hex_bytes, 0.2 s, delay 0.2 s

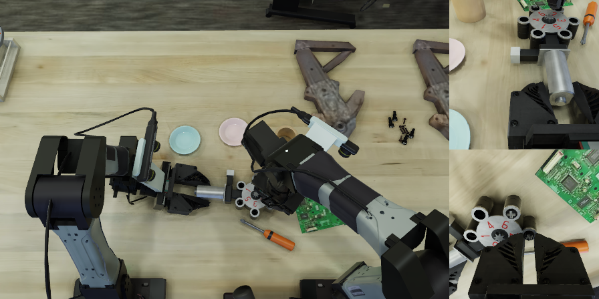R 98 847 211, -1 100 0, 79 1 -61, 12. L -56 879 244, 95 30 -8, -9 0 -100, 29. Camera 893, -1 93 38, 100 1 0

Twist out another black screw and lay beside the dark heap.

8017F07F98027FC2FAFFF800800800800800800FFF
